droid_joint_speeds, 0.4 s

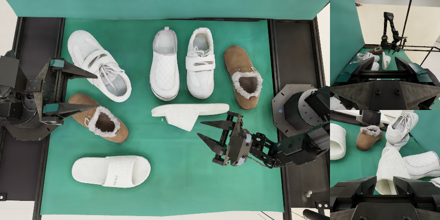R joints 38 4 55 78 -55 -52, -70 -102 117, 36 85 -39, 92 -26 29, 30. L joints 0 -56 73 -3 -13 0, 0 186 274, -1 -100 -6, -100 1 4, 69. Camera -149 10 767, 21 0 -98, 1 -100 0

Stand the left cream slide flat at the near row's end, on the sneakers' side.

[0.04, 0.54, -0.02, -0.24, -0.17, 0.49, 0.55, 0.00, 0.00, 0.00, 0.00, 0.00, 0.00, 0.00]
